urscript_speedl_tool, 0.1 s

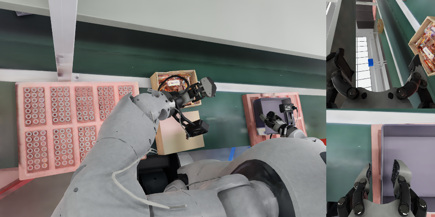R 909 772 158, -7 76 65, 99 -1 12, 45. L 385 571 173, 91 22 35, -17 97 -18, 120. Camera 873, 40 90 18, 91 -41 0

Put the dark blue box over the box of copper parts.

speedl(in_tool([-0.044, -0.002, 0.059, 0.00, 0.00, 0.00]), a=5) # right
rq_move(158) # right
speedl(in_tool([0.000, 0.000, 0.000, 0.00, 0.00, 0.00]), a=5) # left
rq_move(0) # left
